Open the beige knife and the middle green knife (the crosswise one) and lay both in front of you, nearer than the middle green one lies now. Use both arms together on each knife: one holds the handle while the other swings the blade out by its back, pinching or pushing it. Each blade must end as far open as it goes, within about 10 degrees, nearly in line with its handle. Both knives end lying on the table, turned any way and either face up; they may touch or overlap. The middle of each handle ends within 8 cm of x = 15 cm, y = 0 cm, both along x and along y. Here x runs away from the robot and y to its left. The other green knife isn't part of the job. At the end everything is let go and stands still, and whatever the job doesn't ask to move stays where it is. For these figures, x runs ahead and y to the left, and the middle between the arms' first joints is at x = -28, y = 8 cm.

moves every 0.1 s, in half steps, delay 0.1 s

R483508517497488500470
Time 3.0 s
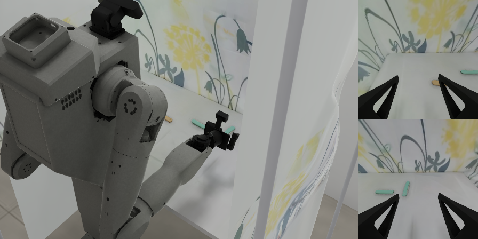C542 R556851620556536575580501440088e456842496 L464854695559538571578497437089e369842568

R462514536496476501470 L494502502
R452520546493470501481 L494504502
R455522546493470501500 L496502501
R453520551493468501500 L497502503
R451522550492466499500 L495502504
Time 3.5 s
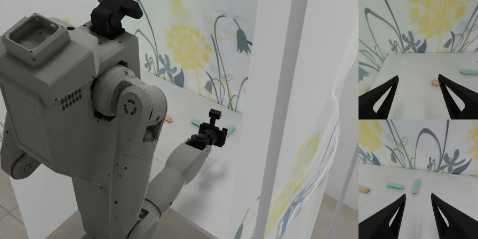C542 R547855628539539583591499458056e465842493 L464854695559538571578497437089e369842568

R449522551492466499500
R452522552492466499500
R471514534494478499500
R472512535494478499500
R460518543493472501500
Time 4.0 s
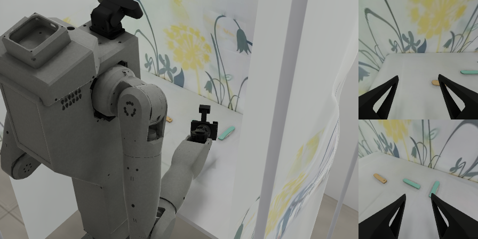C542 R535860640517544588598497483056e480844494 L464854695559538571578497437089e369842568

R459520535493474503500
R472510538494476499500
R463516543494472499500
R462516539494476499500
R470514540494478499500
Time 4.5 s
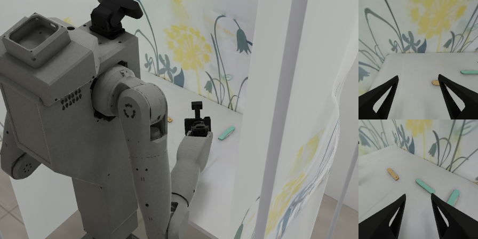C542 R523865650493549587600497509056e493845500 L464854695559538571578497437089e369842568

R460518545493470501500
R466516538493474501500
R474508541496478498500
R465514546493472498500
R459516535493476501500
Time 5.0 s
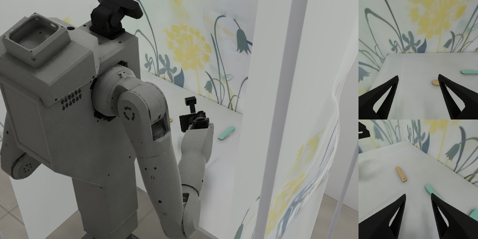C542 R515869658477554581596498529056e503846508 L464854695559538571578497437089e369842568

R473508543496478498500
R466510548494472499500
R464514535494476502500
R476504543497480500500
R468508546497474500500
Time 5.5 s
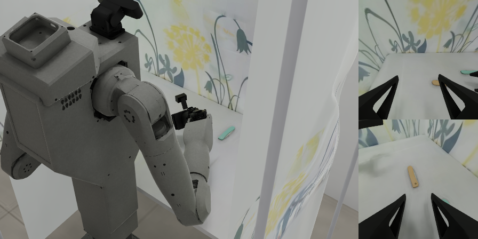C542 R506874666460558571587501549056e513845521 L464854695559538571578497437089e369842568

R464512532496480501500
R476498537499484498500
R476500534497482500500
R468508531496482501500
R481498528500490500500
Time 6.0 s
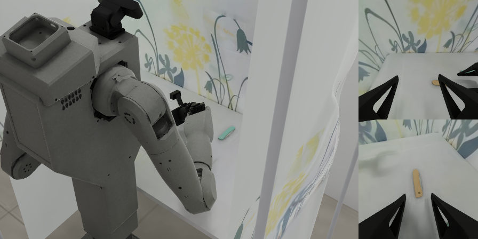C542 R499878673448561560577503564056e518844532 L464854695559538571578497437089e369842568

R481498521498490501500
R478502518498490501500
R480504516498490501500
R480498516498490501500
R484498515498492501500
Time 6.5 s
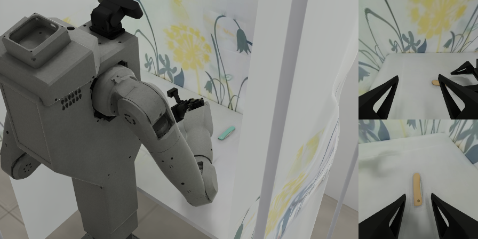C542 R496879677444562555572504570056e520844538 L464854695559538571578497437089e369842568

R484498515500492500500
R481500515498492501500
R485500510
R489496509
R491496505
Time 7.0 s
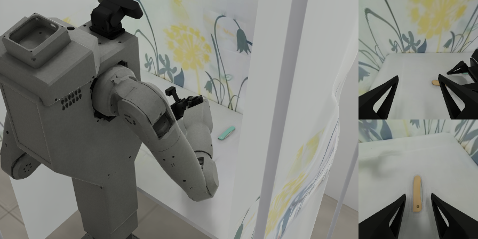C542 R494879679441562552568504573056e521843543 L464854695559538571578497437089e369842568

R491496502
R491498502
R491498502
R491498502
R496498501
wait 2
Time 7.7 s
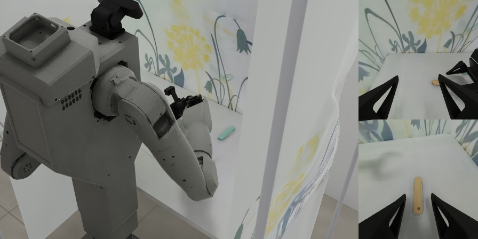C542 R493879679441562551568505573056e520843543 L464854695559538571578497437089e369842568

hold
R494512505
R488520510
R486520509
R489516506
R495516504
R500518503502498499500
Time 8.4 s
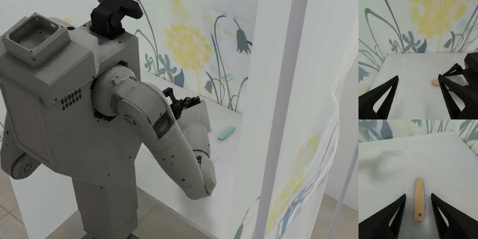C542 R490883680440562550567505574056e518844545 L464854695559538571578497437089e369842568

R498518501
R498516501
R498512501
R498512501
R498508501500500500462
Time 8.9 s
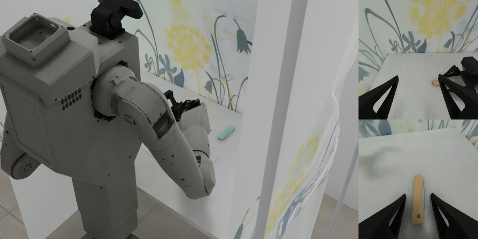C542 R490886681439562550567505574056e518844545 L464854695559538571578497437089e369842568

R498506501500502500462
R501506502499502498474
R504508502500502497493
R504506499499502498494
R503508497499502498494
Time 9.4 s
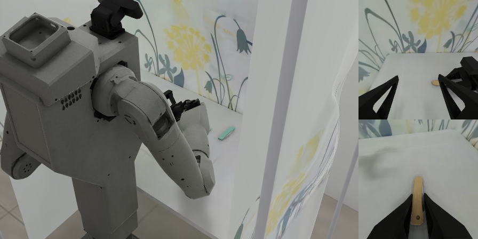C542 R490886681439561551566505575025e518844546 L464854695559538571578497437089e369842568

R503506497499500498504
R503504500
R503504500
R502506499
R502504499
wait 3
R503482487500502500500
R507460477
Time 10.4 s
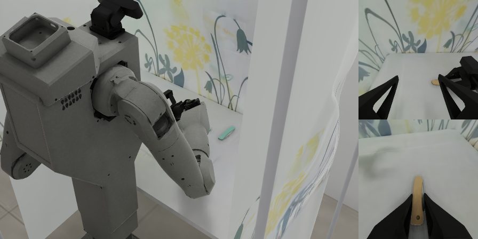C542 R490886682440562550567504574025e518844545 L464854695559538571578497437089e369842568

R518454455501510502500
R522458441503518503500
R518476424500520503500 L515510480496506501460e485498507
R512488416500520503500 L529518463491510502460e481496505
R502490439501512504500 L526516466493510501460
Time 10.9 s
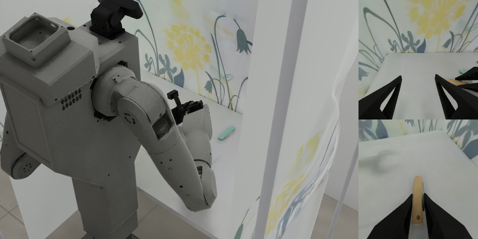C542 R497879671449563559577502564025e518844531 L466855693560539570576496436064e368842568

R502492442501512504500 L525518464494510502460
R513490440501516504500 L534526452490512503468
R513484449503514503500 L534524452490512503485
R509498444500512503500 L533524455490514503500
R503502443501514504500 L535528451490514503505
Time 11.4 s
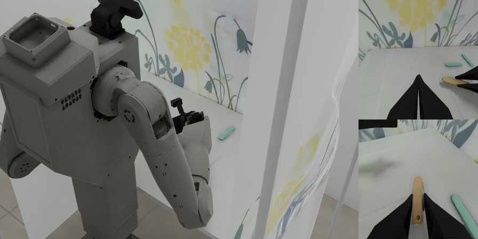C542 R502878656459563566585502552025e513844512 L475859682567545559569492428001e366841568

R503504441501514504500 L540530447488514504505
R504504445501512504500 L543530445487516503505
R507508451501512504500 L541528449490516503505
R506508454503514503500 L543530448490516503505
R499500470503508503500 L526518469494510502505
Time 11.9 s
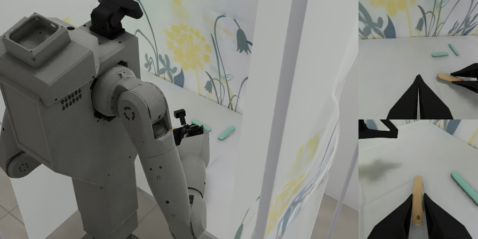C542 R506881645467563570591503541025e507842500 L484866668572552546560486421001e366841568

R492508478501506504500 L527518470493508501505
R499516483503508503500 L534524460490512503505
R501520482503510503500 L545530448487516503505
R500510490504506505500 L543526452488516502505
R488506494 L534524462491512502505
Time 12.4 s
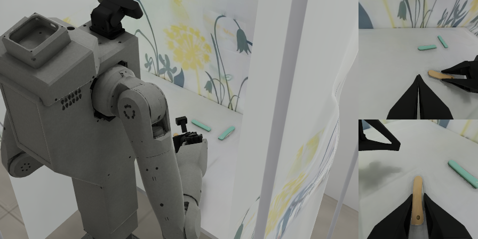C542 R508886639473563573595502532025e502841494 L494873656576557532550480416001e368843570

R491498502 L529520469494510502505
R493498503 L522516477494508502505
R493496503 L519514479496506501505
R493496503 L514514486496504501505
R493496503 L513512487496504501505e498504517
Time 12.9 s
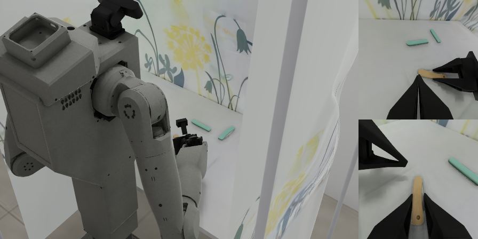C542 R508886639473562573595503532025e501841493 L498877651576560525546477414001e370844572

R493496503 L514508489497506500505e498504520
R491496502 L511508491500506500505
R491496502 L507510497500502503505
R493496503 L509510492497502503505
R493496503 L509506492497504500505
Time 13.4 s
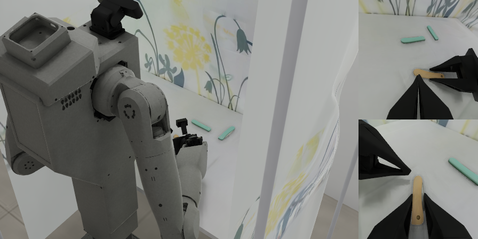C542 R508886639473562573595503532025e501841493 L501879648577561521543475414001e370844574

R494496502 L506504495499502498505
R496498501 L503502497500500500505
R496498501 L502502499500500500505
R497498500 L502500499500502500505e495502509
L502500499500500500505
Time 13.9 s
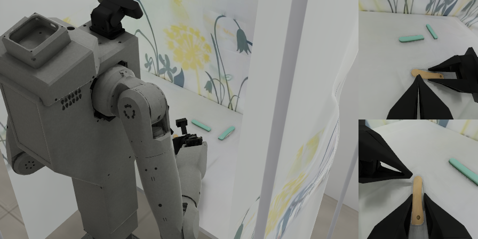C542 R507886639473562574595503532025e501841493 L502880647577561519542474413001e371845574

L502500499500500500505
L500502503500500500505
L500502500500500500505
L500500500500500500505
L500498500500500500505
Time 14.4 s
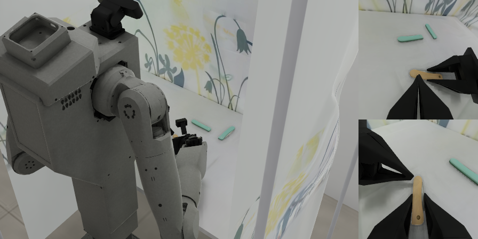C542 R507886639472562574594504533025e501841493 L502880646577561519542474413001e371845575

L501498502500500500505
L512514508500500500505
L523530512500500500505
L511540507498500504505
L493536498498500507505
L485530494498500507505
R498500501500500500514 L482534494499500508505
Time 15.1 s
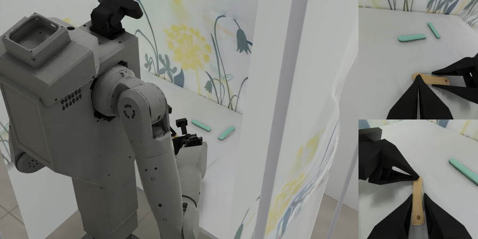C542 R507886639473562574595503532025e501841493 L504884649577561519542474413001e373846577

R498500501500500500508 L482540491498500510505
R500500500500500500505 L480542491498500510505
L477546490496500511505
L474550490496500514505
L474550487496500514505
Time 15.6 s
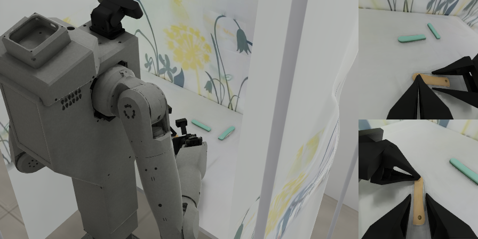C542 R507886639472562574594504533033e501841493 L505884649578560519542474413001e373846577

R500496500504500489500 L476550486496500514505e485498507
R500492500506500479500 L476550489496500514505e483498508
R497494497507500474500 L474550490496500514505
R497492497508500475500 L474550490496500514505
R499494498504500486500 L476550489496500514505
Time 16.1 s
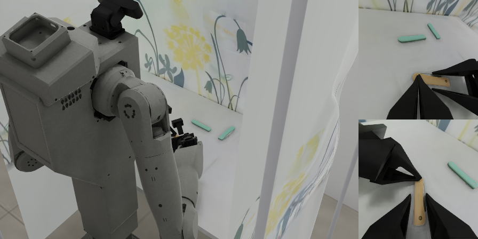C542 R506885639480562576594490532033e500841491 L505884649578560519542474413001e372846579

L474550487496500514505
L476548489496500514505
L476550489496500514505
R503498500 L476550489496500514505
L474550487496500514505
L476550489496500514505
L474550490496500514505
R506500501 L474548490496500514505
R510500502 L474550487496500514505
R507502502500500500488 L474550487496500514505
R501502502500500500488 L476548489496500514505
R499502498500500500493 L474550487496500514505
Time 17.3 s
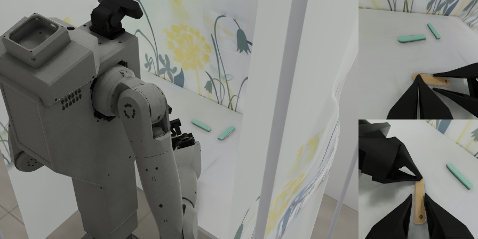C542 R507885639483561577594485532021e501840490 L505884649578560519542474413001e372846579

L476550489496500514505
L476550489496500514505
L476550489496500514505
R502516499498498510500 L476550489496500514505
R503530497495500519500 L474550487496500514505
R499528496492500522500 L476550489496500514505
R502520496491502515500 L474550490496500514505
